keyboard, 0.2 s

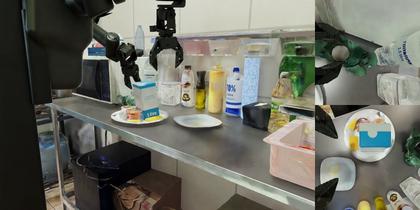R 43 94 1071, 3 98 20, 90 -12 42, 95. L -136 214 1369, 10 88 47, 87 15 -46, 42. Camera 327, 0 22 98, 100 0 0

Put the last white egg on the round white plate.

L> x10
